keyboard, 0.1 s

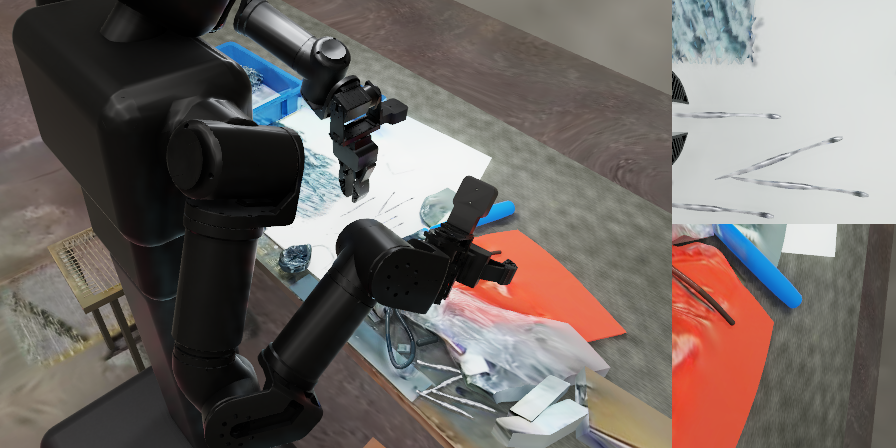R 241 748 692, 47 59 66, 81 1 -58, 94. L 39 873 979, -1 100 0, 63 1 -77, 18. Camera 924, 0 70 71, 100 0 0

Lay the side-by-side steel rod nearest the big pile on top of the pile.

L> d2 w3
